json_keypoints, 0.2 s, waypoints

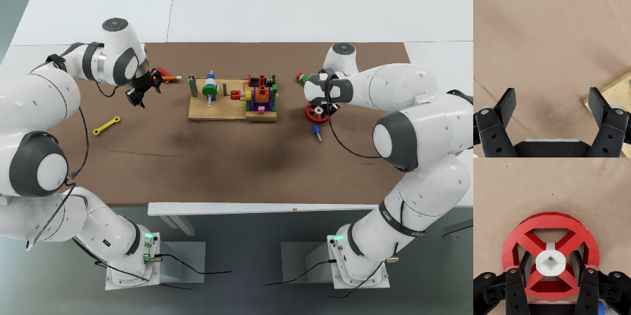R 508 -318 16, 0 0 -100, -74 -67 0, 52. L 485 346 144, 1 0 -100, 77 -64 0, 80. Camera -179 1 1049, 42 2 -91, 0 -100 -2
{"right": {"points": [508.3, -318.1, 136.1, 534.9, -294.1, 16.1, 481.8, -342.2, 16.1]}, "left": {"points": [483.7, 345.9, 264.1, 523.3, 314.1, 144.3, 445.8, 378.1, 143.9]}}

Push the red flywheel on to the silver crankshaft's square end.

{"right": {"points": [510.2, -318.4, 138.1, 536.8, -294.3, 18.1, 483.7, -342.3, 18.1]}, "left": {"points": [483.7, 346.1, 264.1, 523.2, 314.3, 144.4, 445.9, 378.0, 143.8]}}
